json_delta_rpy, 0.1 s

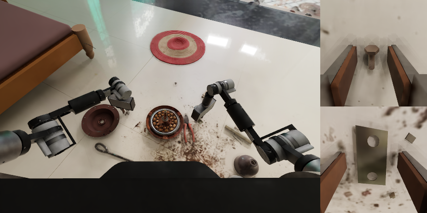R 593 -247 19, 0 0 -100, 65 -76 0, 45. L 644 223 18, 0 0 -100, -27 -96 0, 26. Base. Camera 136 1 878, 54 0 -84, 0 -100 0

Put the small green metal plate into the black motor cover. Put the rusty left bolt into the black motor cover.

{"right": {"position": {"x": 0.0, "y": -0.2, "z": -1.0}, "rotation": {"roll": -0.1, "pitch": 0.0, "yaw": -0.1}, "grip": 0.62}, "left": {"position": {"x": 0.7, "y": 1.0, "z": -0.6}, "rotation": {"roll": 0.2, "pitch": -0.1, "yaw": -0.2}, "grip": 0.36}}
